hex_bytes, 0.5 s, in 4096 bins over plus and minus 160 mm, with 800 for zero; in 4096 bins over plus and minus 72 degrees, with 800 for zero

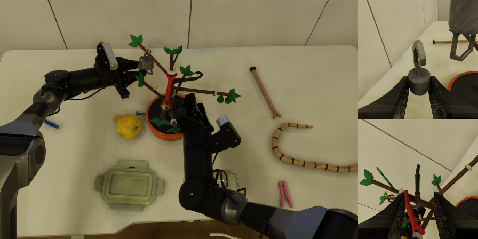R 52 627 404, -3 8 100, 51 86 -6, 35. L -87 727 581, 87 23 44, 42 13 -90, 24. Camera 855, 2 86 50, 100 -3 0

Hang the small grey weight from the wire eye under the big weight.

800800800800800800A98804806803800800800FFF
